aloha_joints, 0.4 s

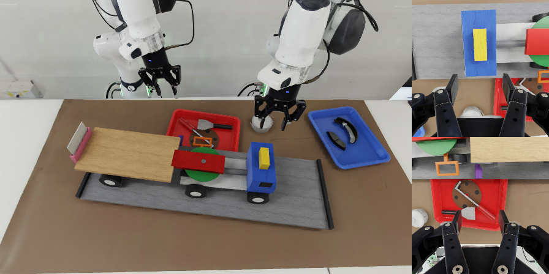R joints 12 -24 11 -123 13 110 30, 416 -171 325, 11 19 -98, -16 -97 -21, 56. L joints -12 6 -19 -85 6 103 -18, 593 157 352, 18 -2 -98, -17 -99 -1, 60. Camera 1029 -78 907, -58 5 -81, 4 100 3
[-0.212, 0.113, -0.324, -1.483, 0.100, 1.799, -0.309, 0.68, 0.207, -0.426, 0.198, -2.155, 0.222, 1.922, 0.522, 0.63]

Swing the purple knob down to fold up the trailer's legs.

done
